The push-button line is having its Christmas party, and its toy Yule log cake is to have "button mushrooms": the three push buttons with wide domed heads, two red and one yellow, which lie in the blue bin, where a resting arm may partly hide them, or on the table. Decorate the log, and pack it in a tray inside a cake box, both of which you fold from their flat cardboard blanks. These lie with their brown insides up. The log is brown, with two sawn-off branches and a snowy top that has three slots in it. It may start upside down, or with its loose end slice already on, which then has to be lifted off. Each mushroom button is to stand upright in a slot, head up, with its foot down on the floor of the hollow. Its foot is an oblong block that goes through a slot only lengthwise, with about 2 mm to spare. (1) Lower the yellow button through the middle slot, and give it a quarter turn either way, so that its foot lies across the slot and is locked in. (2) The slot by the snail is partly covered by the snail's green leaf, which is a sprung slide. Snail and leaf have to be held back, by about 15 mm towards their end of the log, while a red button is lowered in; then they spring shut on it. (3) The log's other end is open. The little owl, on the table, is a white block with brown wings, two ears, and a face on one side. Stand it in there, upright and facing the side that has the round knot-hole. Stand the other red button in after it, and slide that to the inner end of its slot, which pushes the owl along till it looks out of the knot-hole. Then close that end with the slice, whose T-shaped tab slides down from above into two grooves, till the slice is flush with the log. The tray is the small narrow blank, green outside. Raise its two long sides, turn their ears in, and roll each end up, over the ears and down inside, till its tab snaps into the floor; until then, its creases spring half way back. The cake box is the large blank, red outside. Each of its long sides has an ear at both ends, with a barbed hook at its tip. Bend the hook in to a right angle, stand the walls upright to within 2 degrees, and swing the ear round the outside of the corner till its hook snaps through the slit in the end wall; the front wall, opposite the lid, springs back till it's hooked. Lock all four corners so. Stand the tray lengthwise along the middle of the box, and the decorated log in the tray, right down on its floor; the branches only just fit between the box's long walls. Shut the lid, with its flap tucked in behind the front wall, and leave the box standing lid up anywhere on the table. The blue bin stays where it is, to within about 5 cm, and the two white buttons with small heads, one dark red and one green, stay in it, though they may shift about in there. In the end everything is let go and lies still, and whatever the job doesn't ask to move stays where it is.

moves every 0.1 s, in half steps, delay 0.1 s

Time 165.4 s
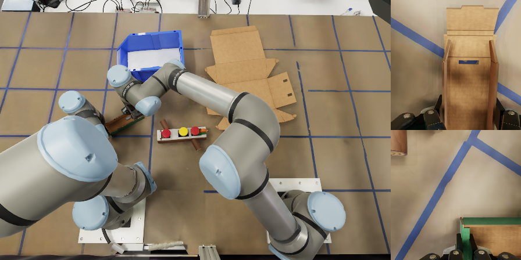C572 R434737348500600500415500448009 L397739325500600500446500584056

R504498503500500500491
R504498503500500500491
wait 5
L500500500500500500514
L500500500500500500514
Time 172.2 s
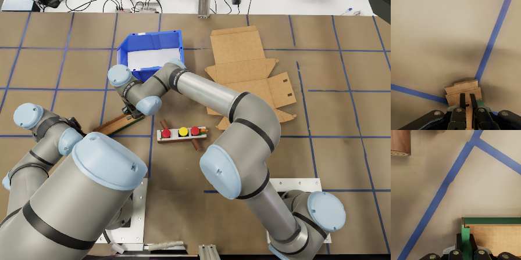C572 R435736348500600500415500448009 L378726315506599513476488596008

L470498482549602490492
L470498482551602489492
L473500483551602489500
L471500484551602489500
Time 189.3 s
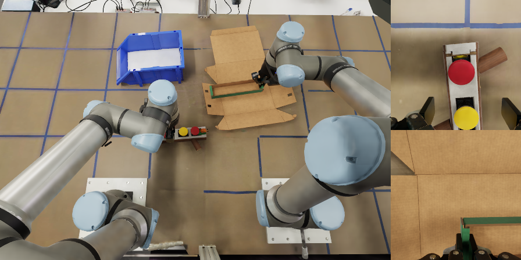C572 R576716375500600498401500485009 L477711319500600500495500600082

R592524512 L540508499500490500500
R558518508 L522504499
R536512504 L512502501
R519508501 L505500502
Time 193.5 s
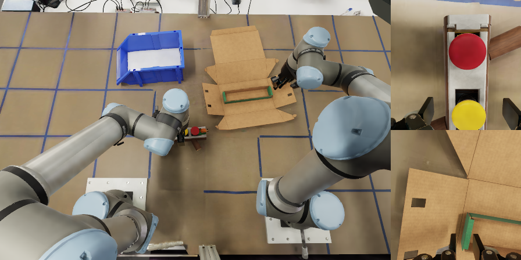C572 R593721376492600498410492457022 L482724319500600500490500600082

R532490492513392529500 L500560500
R534494491514390531500 L500548500
R535496493514390531500 L498536501
R536496495520392530500 L498524501
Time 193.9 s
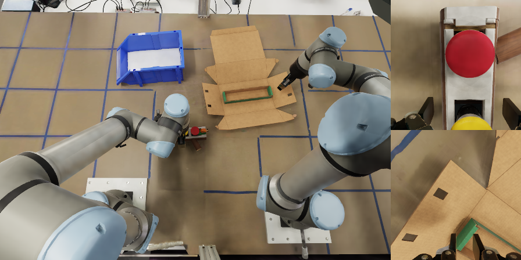C572 R596720375480598497439486422022 L482731319500600500490500600082

R535498493523392531500 L498514501
R535500493529394530500 L498508501500500500460
R535500493535396531500 L500504500500500500460
R536500495537396532500 L500502500500500500460
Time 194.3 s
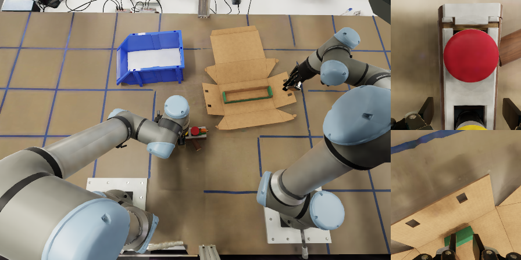C572 R600720374470595495481489402022 L482733319500600500490500600082

R536498495540396533500
R536498495540398533500 L500500500500500500460
R535498493541398535500 L500498500500500500460
R535498493543398534500 L500490500500500500460
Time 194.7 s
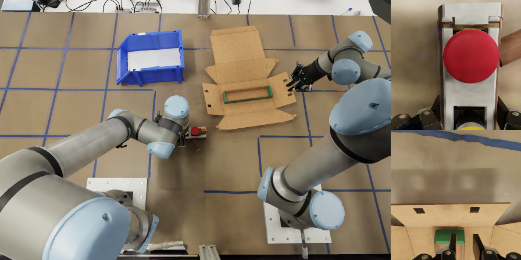C572 R605720373458591495525506403022 L482733319500600500490500600062

R535498493546400535500 L500482500500500500460
R535498493552404534500 L500460500
R536500495556406534500 L501438502
R536500495562410535500 L501430502
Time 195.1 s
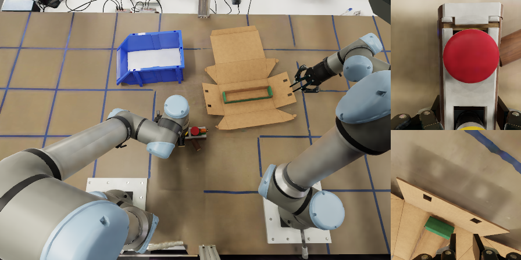C572 R609720372448585493559529424022 L482731319500600500490500600062

R537500494563410537500 L501428502
R535500493564412536506 L501440502
R533500494564412536506 L501452502
R528500494561418533507 L501468502
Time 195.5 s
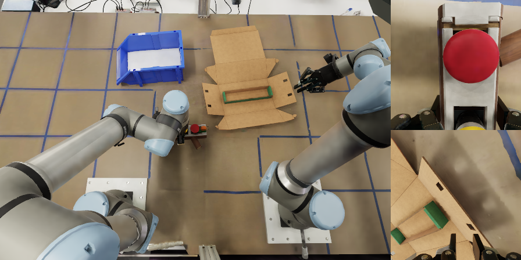C572 R613720372438578493574555461022 L482723319500600500490500600062

R527502495558424533507 L501478502
R528510494548438527500 L501486502
R533518494539448522500 L501492502
R530524493529464516500 L502494504
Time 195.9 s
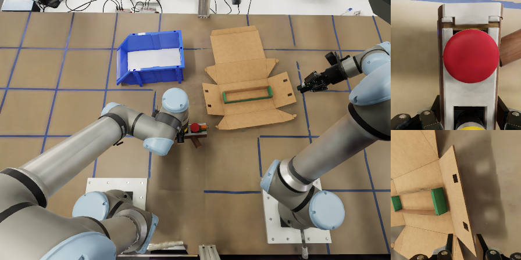C572 R616720371431572490572569498029 L482721319500600500490500600062

R527528495520476512500 L502496504
R518522495513486507500 L502496504
R512516496506492503500 L501496502
R506510499
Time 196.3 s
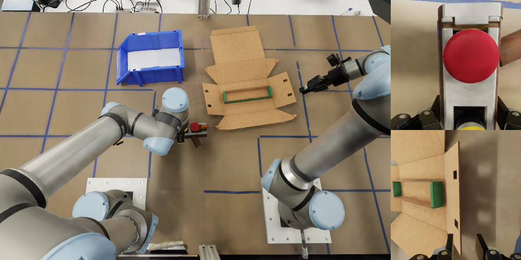C572 R619723370429569489569572510029 L482721319500600500490500600062

R504506498
hold
hold
hold
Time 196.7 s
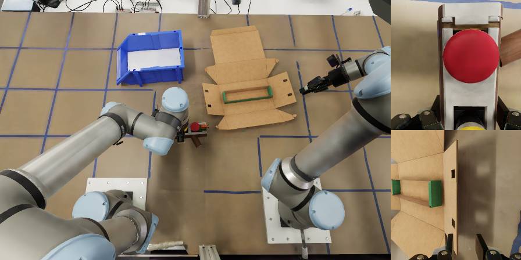C572 R620724370429570489569572511029 L482720319500600500490500600062

hold
L505484502
L512468505500498500490
L548458531
L585452557500496500490
L628462588
L662476609
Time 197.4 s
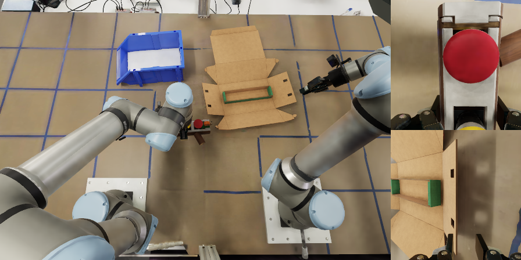C572 R620724370429570489569572511029 L488715324500600500489500599062

L685488624
L700496634
L709500638498498501490
L712504639
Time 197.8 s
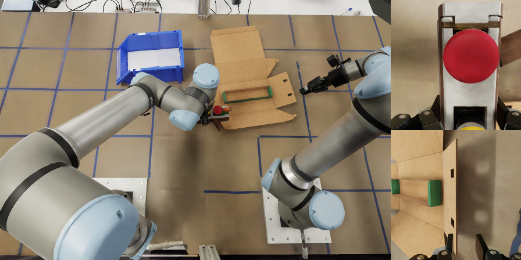C572 R620724370429570489569572511029 L510713339500600500489500599062

L713504641
L713506641500496500490
L698506630
L684506620
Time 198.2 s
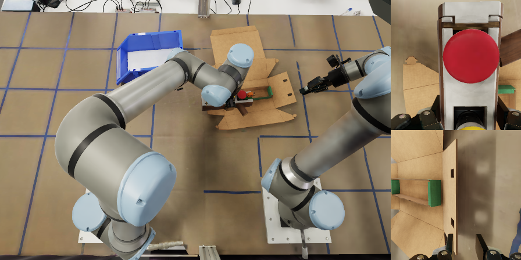C572 R620724370429569489569572511029 L536713356500600500488500599062

L659512604
L639516592
L604522567500496500490
L573528547
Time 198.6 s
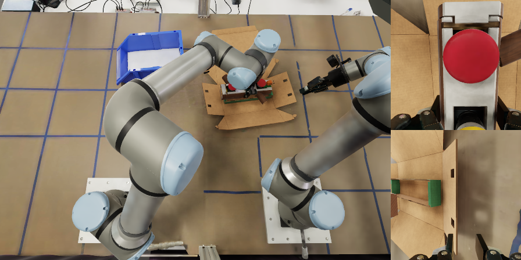C572 R620724370429569489569572511029 L554714369500600500487500599062

L545524528
L525518516
L511512508
L506508503
